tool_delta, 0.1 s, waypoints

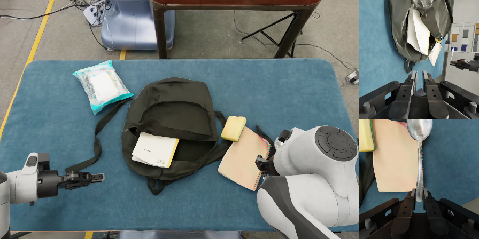R 266 707 116, 0 100 0, 86 0 -51, 12. L -265 713 104, 88 45 18, 43 -89 12, 11. Camera 851, -1 92 39, 100 1 0

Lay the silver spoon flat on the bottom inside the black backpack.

R500500500500499500488 L522498529503504499540
